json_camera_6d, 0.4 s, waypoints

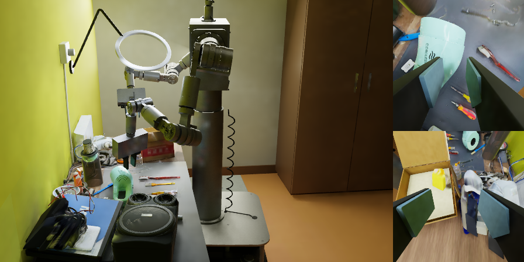R -339 -87 2239, 13 91 -39, -98 6 -17, 59. L -291 145 1830, -11 85 51, 73 -28 62, 28. Base. Camera 883, 0 -94 -34
{"right": {"position": [-0.339, -0.087, 2.239], "rotation": [0.132, -0.408, -0.904, -0.983, 0.062, -0.171], "gripper": 0.059}, "left": {"position": [-0.291, 0.145, 1.830], "rotation": [-0.675, -0.440, 0.592, 0.729, -0.279, 0.625], "gripper": 0.028}, "base": [0.000, 0.000, 0.000]}

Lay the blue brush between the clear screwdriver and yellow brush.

{"right": {"position": [-0.339, -0.086, 2.239], "rotation": [0.132, -0.408, -0.903, -0.983, 0.062, -0.171], "gripper": 0.060}, "left": {"position": [-0.355, 0.154, 1.808], "rotation": [-0.261, -0.551, 0.792, 0.965, -0.127, 0.230], "gripper": 0.027}, "base": [0.000, 0.000, 0.000]}
